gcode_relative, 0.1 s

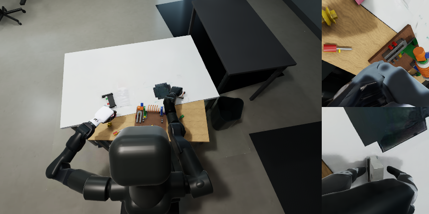R 670 -189 41, 22 -5 -98, 95 -22 22, 34, tips -22 103 165, -24 157 181, -27 98 112, -46 102 113, -63 103 107. L 431 236 158, 8 -49 -87, 69 -60 40, 0, tips 47 118 156, 48 146 158, 42 111 103, 62 113 95, 77 117 89. Camera -27 -37 1125, 47 -3 -88, -4 -100 2

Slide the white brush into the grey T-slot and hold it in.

T1 G91 G1 X0.4 Y-0.2 Z0.5 A0.0 B0.0 C0.0 S30.3
